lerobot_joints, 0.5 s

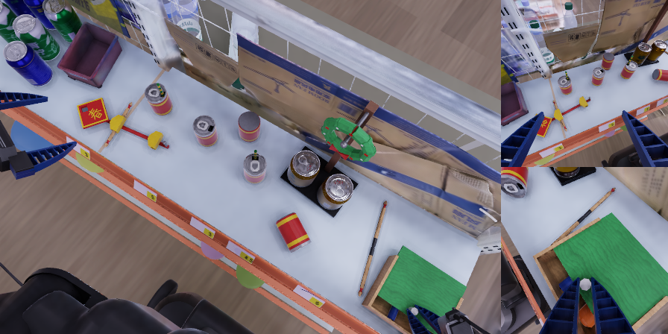R joints 32 -82 -28 -119 67 -54 37, 314 -319 54, 38 52 -76, 81 -59 0, 15. L joints 46 56 91 -123 -56 -81 -66, 238 419 277, 75 -33 -57, -37 -93 4, 102. Camera 201 4 843, 25 15 -96, 52 -85 0
{"right_j1.pos": 31.9, "right_j2.pos": -82.0, "right_j3.pos": -28.2, "right_j4.pos": -118.7, "right_j5.pos": 67.3, "right_j6.pos": -53.8, "right_j7.pos": 37.5, "right_grip.pos": 14, "left_j1.pos": 46.3, "left_j2.pos": 55.8, "left_j3.pos": 91.0, "left_j4.pos": -122.5, "left_j5.pos": -56.1, "left_j6.pos": -80.8, "left_j7.pos": -66.0, "left_grip.pos": 100}

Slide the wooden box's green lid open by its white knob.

{"right_j1.pos": 21.3, "right_j2.pos": -87.7, "right_j3.pos": -17.3, "right_j4.pos": -112.4, "right_j5.pos": 63.8, "right_j6.pos": -51.4, "right_j7.pos": 36.2, "right_grip.pos": 9, "left_j1.pos": 46.3, "left_j2.pos": 55.8, "left_j3.pos": 91.0, "left_j4.pos": -122.5, "left_j5.pos": -56.1, "left_j6.pos": -80.8, "left_j7.pos": -66.0, "left_grip.pos": 100}
